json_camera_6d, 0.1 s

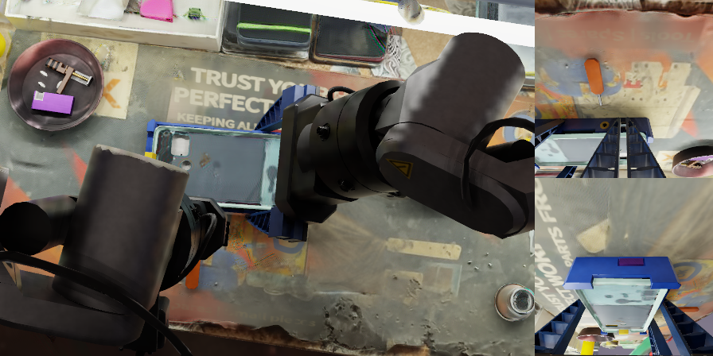R -10 -6 787, -49 12 86, -10 98 -20, 88. L -98 34 775, 2 -1 100, -100 -9 1, 6. Camera 789, 0 -19 -98
{"right": {"position": [-0.010, -0.006, 0.787], "rotation": [0.864, 0.181, 0.470, -0.098, 0.976, -0.197], "gripper": 0.088}, "left": {"position": [-0.098, 0.034, 0.775], "rotation": [-0.086, 0.996, 0.012, -0.996, -0.087, 0.015], "gripper": 0.006}}

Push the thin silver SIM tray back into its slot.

{"right": {"position": [-0.010, -0.006, 0.787], "rotation": [0.864, 0.182, 0.469, -0.099, 0.975, -0.197], "gripper": 0.075}, "left": {"position": [-0.098, 0.029, 0.777], "rotation": [-0.083, 0.996, 0.010, -0.996, -0.083, 0.015], "gripper": 0.006}}
